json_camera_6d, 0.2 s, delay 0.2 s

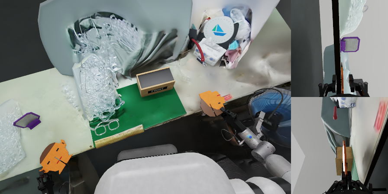R 392 64 816, -60 -75 30, 0 37 93, 4. L -483 366 760, -43 -83 34, 0 -38 -93, 27. Camera 844, 0 -37 -93
{"right": {"position": [0.392, 0.064, 0.816], "rotation": [0.803, -0.555, 0.216, 0.004, 0.367, 0.930], "gripper": 0.004}, "left": {"position": [-0.483, 0.366, 0.760], "rotation": [-0.901, 0.404, -0.161, -0.004, -0.377, -0.926], "gripper": 0.027}}

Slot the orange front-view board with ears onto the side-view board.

{"right": {"position": [0.392, 0.064, 0.816], "rotation": [0.803, -0.555, 0.215, 0.004, 0.366, 0.930], "gripper": 0.000}, "left": {"position": [-0.485, 0.360, 0.761], "rotation": [-0.900, 0.406, -0.159, -0.002, -0.368, -0.930], "gripper": 0.000}}
